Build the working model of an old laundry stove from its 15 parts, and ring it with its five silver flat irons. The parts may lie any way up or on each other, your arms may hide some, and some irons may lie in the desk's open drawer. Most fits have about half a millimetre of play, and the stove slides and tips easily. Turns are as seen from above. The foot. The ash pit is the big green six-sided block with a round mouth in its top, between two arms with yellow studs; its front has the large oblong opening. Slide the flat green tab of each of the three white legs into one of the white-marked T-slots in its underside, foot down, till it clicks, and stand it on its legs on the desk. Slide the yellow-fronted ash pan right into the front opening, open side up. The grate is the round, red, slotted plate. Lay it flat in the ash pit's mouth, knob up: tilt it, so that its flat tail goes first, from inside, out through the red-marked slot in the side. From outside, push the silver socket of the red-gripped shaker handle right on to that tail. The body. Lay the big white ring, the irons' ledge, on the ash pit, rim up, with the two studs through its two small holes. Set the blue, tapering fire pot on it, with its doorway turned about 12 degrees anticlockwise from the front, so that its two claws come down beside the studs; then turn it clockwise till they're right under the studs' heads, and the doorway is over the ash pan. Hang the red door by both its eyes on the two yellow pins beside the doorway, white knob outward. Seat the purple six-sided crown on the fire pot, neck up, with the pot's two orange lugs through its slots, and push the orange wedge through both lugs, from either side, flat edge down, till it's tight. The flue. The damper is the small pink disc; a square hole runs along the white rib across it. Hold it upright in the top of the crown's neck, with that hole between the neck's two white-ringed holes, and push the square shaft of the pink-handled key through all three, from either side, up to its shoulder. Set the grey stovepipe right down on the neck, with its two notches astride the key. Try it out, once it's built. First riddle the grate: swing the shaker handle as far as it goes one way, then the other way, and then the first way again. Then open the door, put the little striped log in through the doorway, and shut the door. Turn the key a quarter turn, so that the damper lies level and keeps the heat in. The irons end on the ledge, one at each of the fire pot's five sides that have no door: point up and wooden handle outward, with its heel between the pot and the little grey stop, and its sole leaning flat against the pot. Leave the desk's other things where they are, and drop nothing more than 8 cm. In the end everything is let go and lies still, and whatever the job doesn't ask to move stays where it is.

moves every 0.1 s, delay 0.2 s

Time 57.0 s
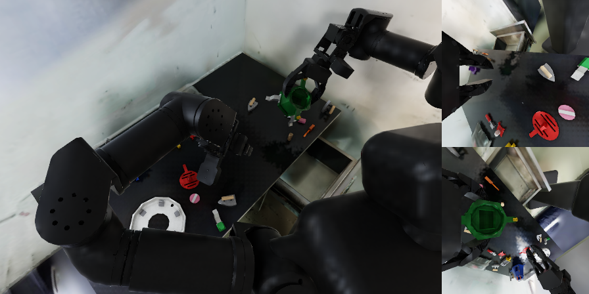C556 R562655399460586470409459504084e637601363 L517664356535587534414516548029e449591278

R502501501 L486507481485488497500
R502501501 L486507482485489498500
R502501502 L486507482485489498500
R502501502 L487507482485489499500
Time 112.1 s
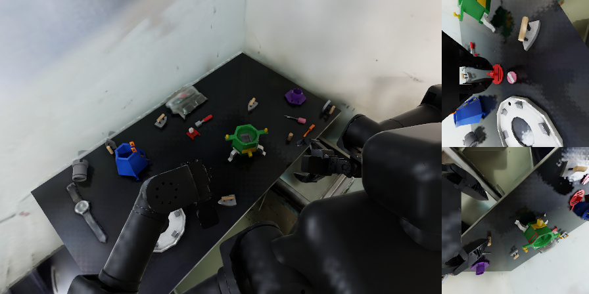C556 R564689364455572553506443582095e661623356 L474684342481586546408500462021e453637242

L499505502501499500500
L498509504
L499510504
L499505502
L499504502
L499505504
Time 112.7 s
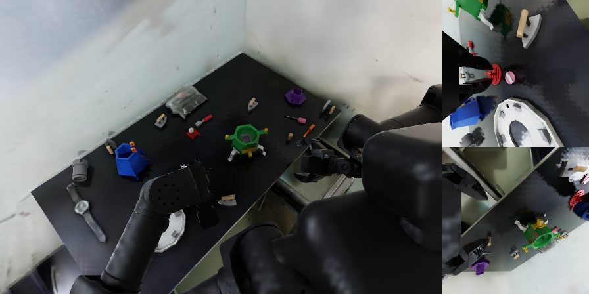C556 R564689364455572553506443582095e661623356 L474687343481586547408500461021e453638242

L499506504
L499505504
L499505503
L499503502500500500478
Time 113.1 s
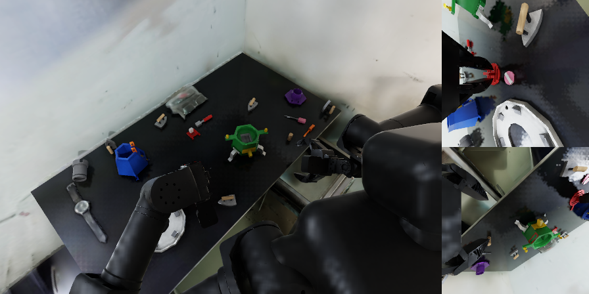C556 R564689364455572553506443582095e661623356 L473689344481586547408500461021e453638243

L500501501500500500478
L500500501500500501486
L500500501500500500493
L500500501500500500493
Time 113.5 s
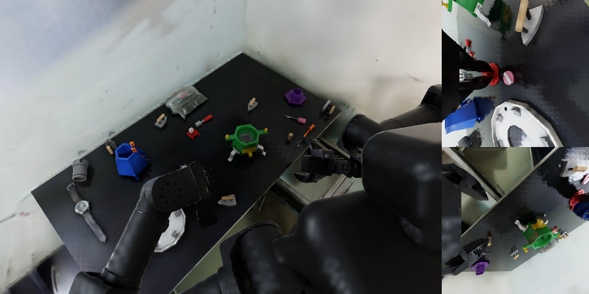C556 R564689364455572553506443582095e661623356 L473690344481586547408500461008e453637243

L500500501500500500493
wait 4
L501486502499502501493
L501472503499503501493
L498469510497509503493
L499474515494514505493
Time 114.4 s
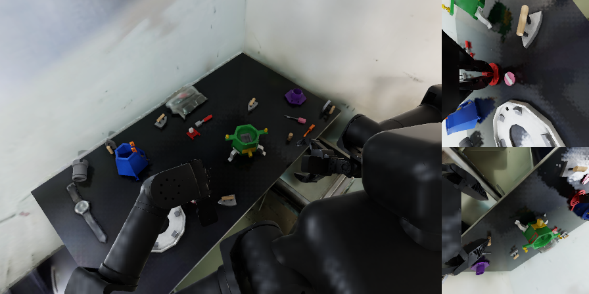C556 R564689364455572553506443582095e661623356 L474687344482587546407500463008e451633246

L498478517494516506493
L500482516493517505493
L499483516493517505493
L498482516493517505493
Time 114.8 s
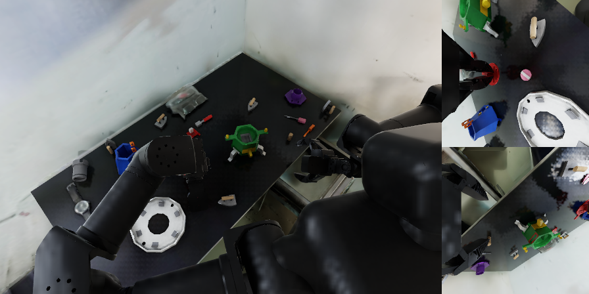C556 R564689364455572553506443582095e661623356 L475677350487590542402493483008e446613257

L499482516493517505493
L499482517494517505493
L501482517494517504493
L501482517494517503493
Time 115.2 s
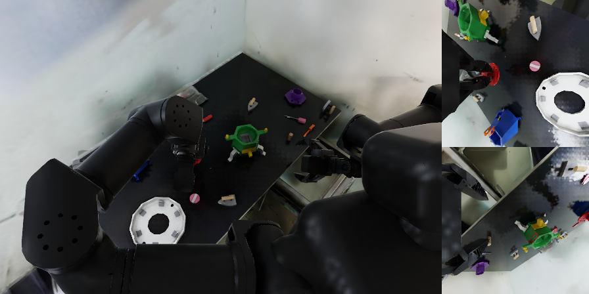C556 R564689364455572553506443582095e661623356 L475670357492593536401487510008e449589271

L501482517495518503493
L502483517495518503493
L504483517495517502493
L505484517496517501493
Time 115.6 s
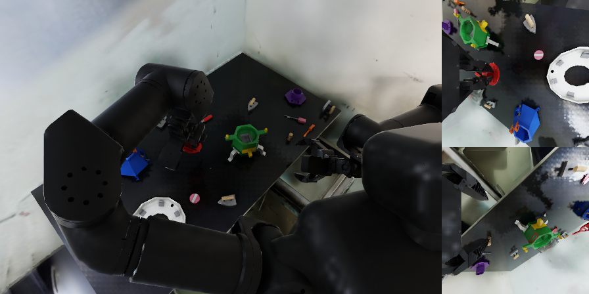C556 R564689364455572553506443582095e661623356 L476663364496596529408485537008e455579282

L509490516496518501493
L514495515496518501493
L518499516496519501493e515488517
L518500516496519501493e515489516
